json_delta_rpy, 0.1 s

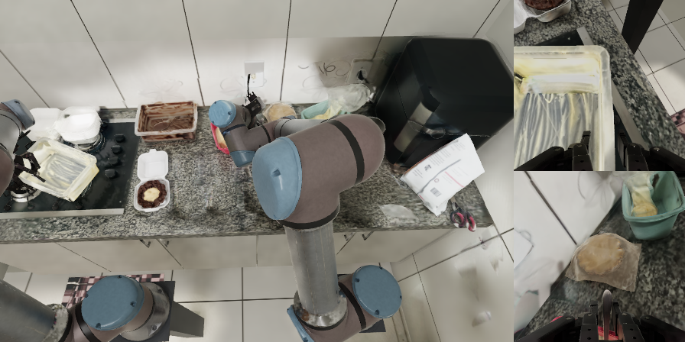R 618 -50 103, 54 -35 -77, -79 -52 -32, 19. L 375 680 114, -11 -24 -97, -91 42 0, 35. Camera -102 -18 932, 52 -2 -85, -4 -100 0

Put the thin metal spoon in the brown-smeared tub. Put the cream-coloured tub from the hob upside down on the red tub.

{"right": {"position": {"x": -0.3, "y": -0.3, "z": 0.0}, "grip": 0.00}, "left": {"position": {"x": -0.1, "y": -0.3, "z": 0.3}, "grip": 0.00}}
